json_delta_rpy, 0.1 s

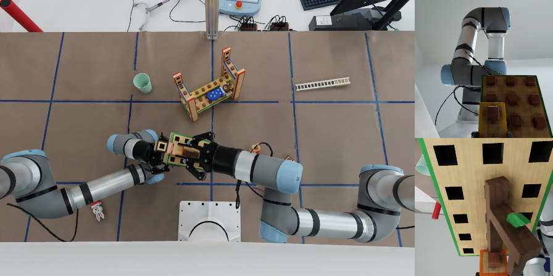R 274 80 421, 26 91 -33, -96 22 -15, 31. L 262 102 324, -26 -86 43, 96 -21 16, 32. Camera 143 -10 1103, 24 2 -97, 1 -100 -2

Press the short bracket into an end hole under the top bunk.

{"right": {"position": {"x": 0.8, "y": 0.7, "z": -2.3}, "rotation": {"roll": 0.2, "pitch": 0.3, "yaw": -0.1}, "grip": 0.00}, "left": {"grip": 0.00}}
